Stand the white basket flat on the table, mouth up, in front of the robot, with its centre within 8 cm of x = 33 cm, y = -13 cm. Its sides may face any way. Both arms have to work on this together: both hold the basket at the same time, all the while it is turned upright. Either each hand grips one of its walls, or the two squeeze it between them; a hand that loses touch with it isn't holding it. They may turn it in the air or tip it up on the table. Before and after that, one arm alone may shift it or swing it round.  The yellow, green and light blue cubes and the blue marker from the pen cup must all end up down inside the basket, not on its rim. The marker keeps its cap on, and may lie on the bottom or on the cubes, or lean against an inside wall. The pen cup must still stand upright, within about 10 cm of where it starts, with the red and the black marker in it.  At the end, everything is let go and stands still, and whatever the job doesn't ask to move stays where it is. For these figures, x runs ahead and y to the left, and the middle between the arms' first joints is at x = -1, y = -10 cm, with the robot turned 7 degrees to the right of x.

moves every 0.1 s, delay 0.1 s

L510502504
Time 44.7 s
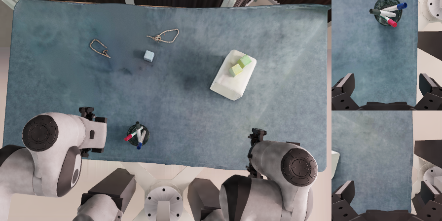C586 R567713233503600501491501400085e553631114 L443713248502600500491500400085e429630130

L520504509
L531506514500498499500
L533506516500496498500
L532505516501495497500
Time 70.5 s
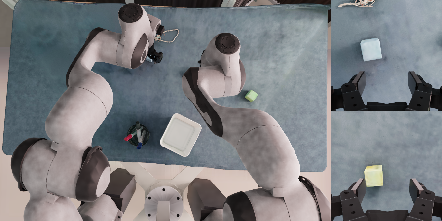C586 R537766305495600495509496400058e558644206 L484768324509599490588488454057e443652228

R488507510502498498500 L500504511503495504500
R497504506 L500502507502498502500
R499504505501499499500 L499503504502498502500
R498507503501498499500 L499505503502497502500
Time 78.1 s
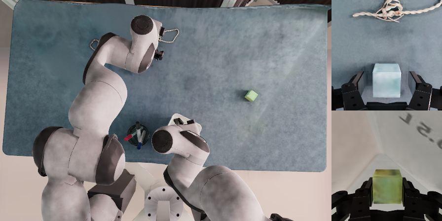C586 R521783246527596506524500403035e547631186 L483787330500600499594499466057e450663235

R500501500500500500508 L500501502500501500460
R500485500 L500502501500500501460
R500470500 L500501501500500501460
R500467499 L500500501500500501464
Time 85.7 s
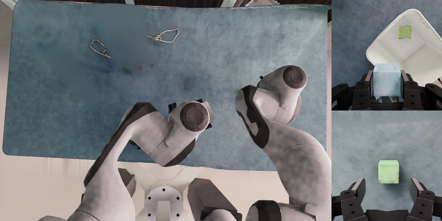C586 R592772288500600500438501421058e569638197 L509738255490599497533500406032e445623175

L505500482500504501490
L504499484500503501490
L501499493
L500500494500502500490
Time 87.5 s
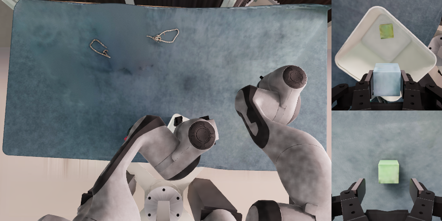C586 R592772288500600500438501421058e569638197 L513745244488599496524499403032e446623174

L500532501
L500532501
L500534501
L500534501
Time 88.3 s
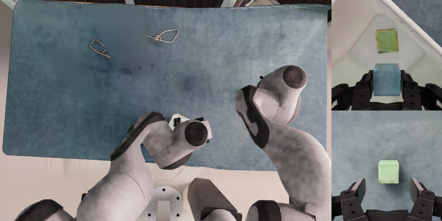C586 R592772288500600500438500421058e569638198 L512773244488599496524499403032e454629193

R500538500 L501522502
R501532501 L501514501
R501516502 L501504502500501501514
R500510501 L501502501500501501512
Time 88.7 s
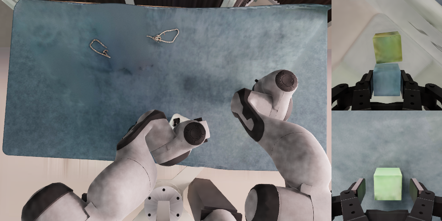C586 R592786287501600500438501421058e570644205 L513781244488599497524499403032e457633199

R499504500500500501460 L501501501500501501512
R499502500500500501460 L499500500500500500506
R499500500500500501460 L499485500
R500500500500500500460 L499470500
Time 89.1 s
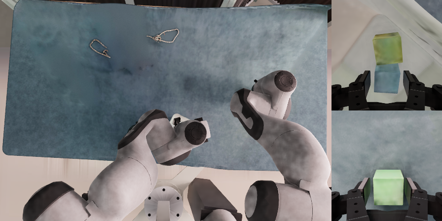C586 R592788287500600500438500421041e571645206 L513781245488599496523499403044e457633199

R500500500500500500464 L499467499
R499500500500500500467 L499469498
R500500500500500500467 L500472498
R500500500500500500467 L499464500
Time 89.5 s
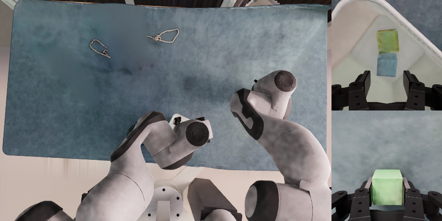C586 R592787288500600500438500421033e571645206 L513769245488599497524500403044e453628190

L499472499
R495483497500497500490 L500466498
R491466495500495500490 L500455499
R483459489500493500490 L496457499499496500500
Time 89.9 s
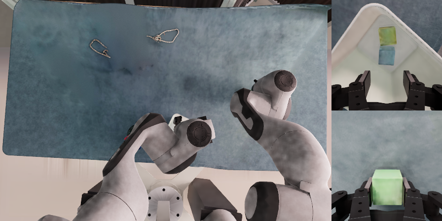C586 R591784287500600500441500420033e570643204 L513755245488599497524500403044e449625181

R479468486499491500490 L491476496499491500500
R477479484499491500490 L490499497497489499500
R485486490500494499490 L494499500498493499500
R485482489500494499490 L494494499499492499500
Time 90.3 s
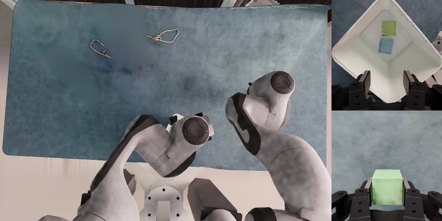C586 R583772283500600500451500413033e566635194 L510746244490599493535497406044e445623174

R480482487500492499490 L491497496498490499500
R473478484500491500490 L487499496498488498500
R482482488500494500490 L490498498499492499500
R484485488500494500490 L489498497499490499495
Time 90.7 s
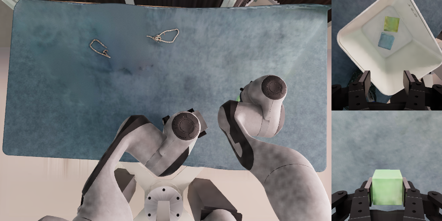C586 R574764278501600500460500408033e563630186 L506745244493599490548495412044e444623171

R480485488500492500490 L487499496497485499495
R480485488500494500490 L486499497497489499500
R481483487500495500490 L487499497498488498500
R482485487500493500490 L486499495498483498500
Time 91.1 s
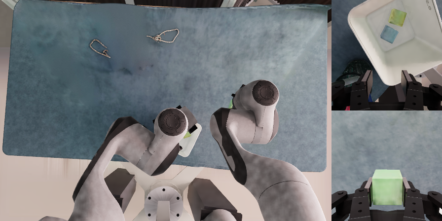C586 R567758274501600500469501405033e560627178 L501744243496599486562491422039e442622168

R473482484500491500490 L479500495497481498500
R471478483500492500490 L479500496497482498500
R475480484500492500490 L483500495496481497500
R476482484500491500490 L481500495496481498500
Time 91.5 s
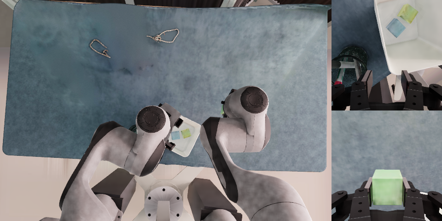C586 R556751268502600500481501402033e557624169 L494744241504598482581486443039e439622163

R473483483500491500490 L480500496497481498500
R472483483500492500490 L481500495497481498500
R472484483500492500490 L482501494497481497500
R473486483499491500490 L481501495497482498500
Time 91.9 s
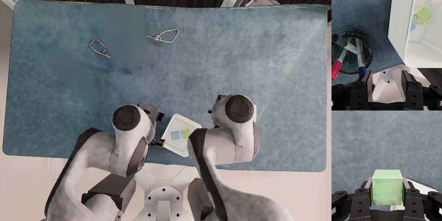C586 R545744262502600501494501400033e554622159 L486744239513597479593481469039e437622158

R471489482499491500490 L481501496497482498500
R471490483500492500490 L482501496497481498500
R470493482500492500490 L481502495497481497500
R472496482500492500490 L483502495498482498500
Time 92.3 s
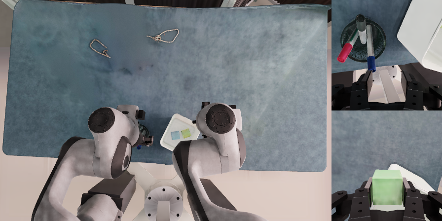C586 R533740255503600500507500400033e553622152 L478745238522595479597477497039e435623153

R483498489500495500490 L490502497499489499500
R487499491500496500490 L492503497499491499500
R487499491500496500490 L493503498498490499500
R482500489500496500490 L489504498498490499500
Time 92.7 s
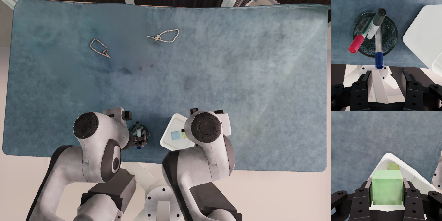C586 R526739251503600500516500401033e552622148 L474746237527594482596475516039e434623149

R486499491500497500490 L492503498499492499500
R495499496 L497501499500496499500
R496499497500499500490 L499503498500497500500
R494500496500498500490 L501503499499496500500
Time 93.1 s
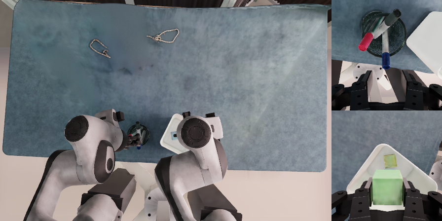C586 R521739248503600501519500402033e552622147 L471747236530594483593474525039e434624148

R492500495 L501504499499496499500
R493500495500498500490 L501504499499496499500
R495499495 L500505500500496500500
R494499495500498500490 L500505500500496500500
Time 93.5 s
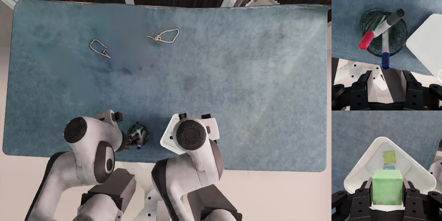C586 R518740247504600501522500403033e552622147 L471748236532593484591474531039e434624148

R496499496 L501503499
R498499498 L501502499
hold
hold
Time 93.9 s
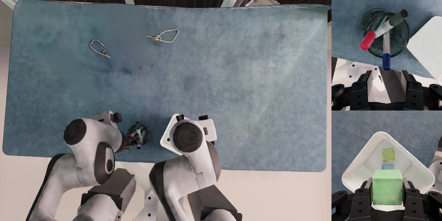C586 R517739246504600501524500403033e552622146 L471749235533593484591474533039e434624148

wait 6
R499514499
R498528499500499500490
R498538500 L504514498
R499536502 L509528497
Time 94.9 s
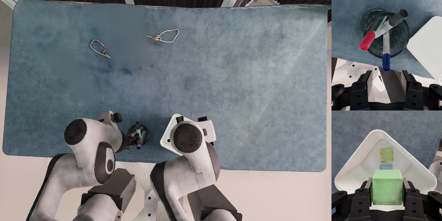C586 R516746245503600500524499403033e551622150 L472750235533593484591474533039e434623150

R500532503 L511535496
R499533502 L509530498
R499535502 L506517499
R500534502 L504511499
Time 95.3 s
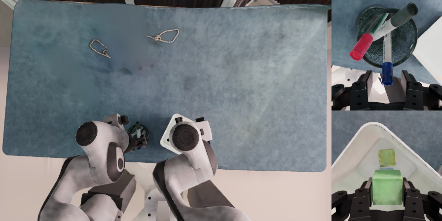C586 R516760245503600500524499403033e550623162 L475762234532593484591474533039e436622161

R500532502 L502504500500500499461
R499531501 L501501500500500499461
R499523502 L500500500500500499464
R500515502 L500500500500500500473
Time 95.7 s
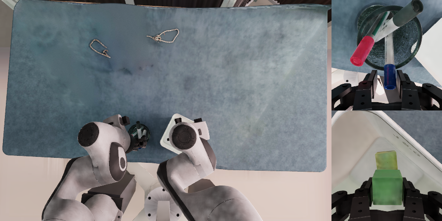C586 R516773245503600500524499403033e549626173 L476764234533593485590473534023e437622164

R500505503501500500514 L500500500500500500482
R499502501501500500512 L499501499500500500485
R499501500500500500512 L498491495500500500485
R499501500500500500507 L497481490500500500485
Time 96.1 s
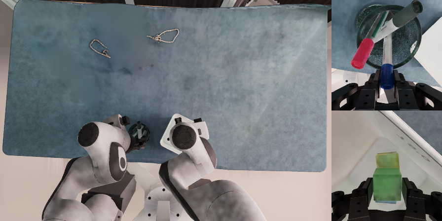C586 R517775245503600501524500403041e549626176 L476764233533593485590473533015e436622161

R499484501 L495461480
R499466501 L494449475
R500447499 L493444472e491533405
R499443497 L493446472e496540416
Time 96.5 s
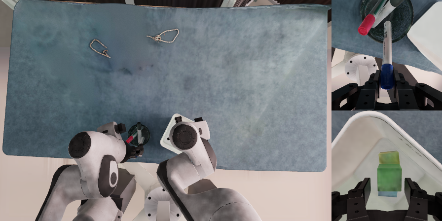C586 R516766246503600502524501403045e549625168 L475748226534593485590472533015e432627138

R504446497 L503448483498495501490
R509448497 L513449493496490501490
R520464495 L523462507496491501490
R526480492499500501500 L524475514496493501490
